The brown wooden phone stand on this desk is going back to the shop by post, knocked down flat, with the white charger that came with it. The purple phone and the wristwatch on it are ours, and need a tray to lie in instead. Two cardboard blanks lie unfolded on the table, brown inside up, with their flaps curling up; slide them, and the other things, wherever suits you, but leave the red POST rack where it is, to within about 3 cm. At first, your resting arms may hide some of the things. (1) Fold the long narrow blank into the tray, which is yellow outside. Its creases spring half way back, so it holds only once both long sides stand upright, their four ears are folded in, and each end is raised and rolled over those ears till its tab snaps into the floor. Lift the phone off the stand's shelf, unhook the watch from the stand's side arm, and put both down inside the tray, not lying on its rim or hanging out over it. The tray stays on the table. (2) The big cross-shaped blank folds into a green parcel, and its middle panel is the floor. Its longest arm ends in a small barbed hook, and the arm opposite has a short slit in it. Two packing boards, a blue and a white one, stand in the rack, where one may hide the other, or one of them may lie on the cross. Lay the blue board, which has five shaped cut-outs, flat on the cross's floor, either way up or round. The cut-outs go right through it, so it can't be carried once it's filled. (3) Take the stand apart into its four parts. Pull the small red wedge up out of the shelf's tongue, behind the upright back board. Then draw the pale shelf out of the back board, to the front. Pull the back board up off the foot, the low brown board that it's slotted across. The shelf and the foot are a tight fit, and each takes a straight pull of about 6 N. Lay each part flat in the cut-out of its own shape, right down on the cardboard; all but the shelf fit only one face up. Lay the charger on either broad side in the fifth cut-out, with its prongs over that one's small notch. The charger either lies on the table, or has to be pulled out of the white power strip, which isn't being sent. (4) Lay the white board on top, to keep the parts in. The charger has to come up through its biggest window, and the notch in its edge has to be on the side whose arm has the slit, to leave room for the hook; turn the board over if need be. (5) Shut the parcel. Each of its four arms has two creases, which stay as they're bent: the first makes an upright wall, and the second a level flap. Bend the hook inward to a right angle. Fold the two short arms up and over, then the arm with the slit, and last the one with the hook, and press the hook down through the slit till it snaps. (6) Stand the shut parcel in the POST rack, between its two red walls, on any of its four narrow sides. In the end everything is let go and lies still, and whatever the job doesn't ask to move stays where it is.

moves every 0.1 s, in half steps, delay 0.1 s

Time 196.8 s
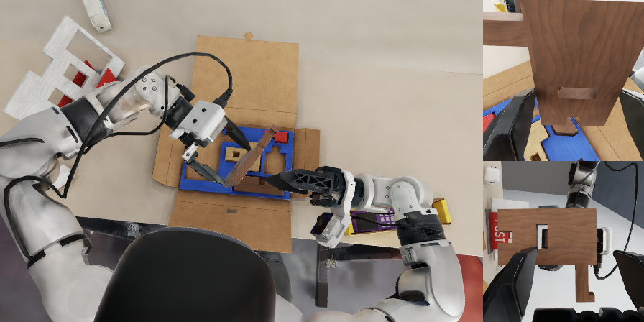C573 R509629283403479513519403483063e562626242 L497635288571548448441501419064e431601281

R483496505
R469494509498502502500
R463490510
R467490509499502504500
R479494506
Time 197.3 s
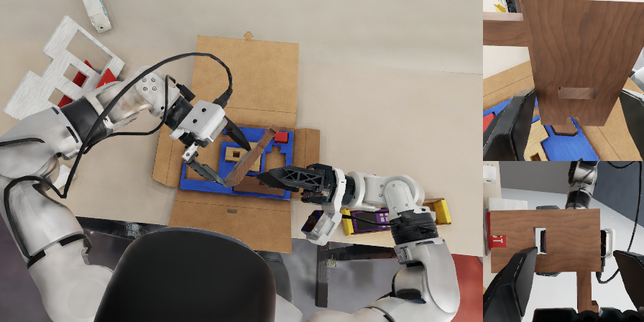C573 R504628284403479514519403483063e562627243 L497635288571548448441501419064e431601281

R480496503
R480496503
R478496504
R480494503
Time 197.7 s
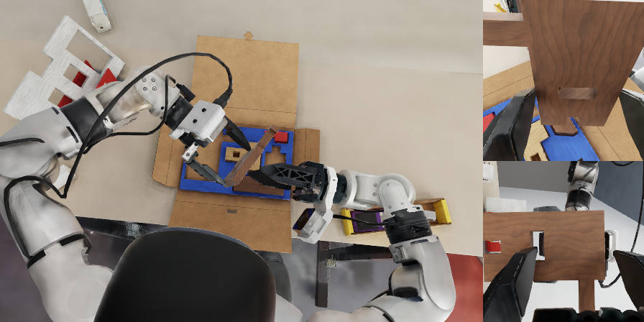C573 R501627285404478515519403484063e561628243 L497635288571548448441501419064e431601281

R482496501
R484496501
R484496501
R488498502
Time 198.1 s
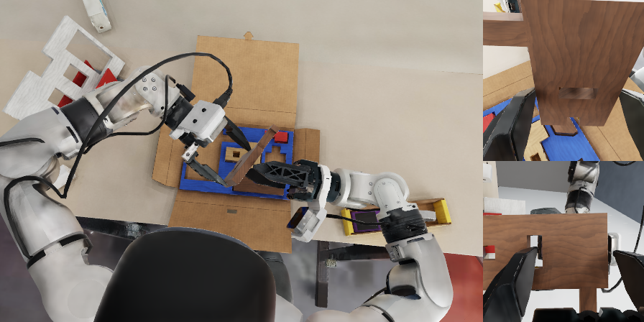C573 R499626285404478515519403484063e560628244 L497635288571548448441501419064e431601281

R492498499
R496500499500500500468
R496500501500500500468
R498500498500500500478
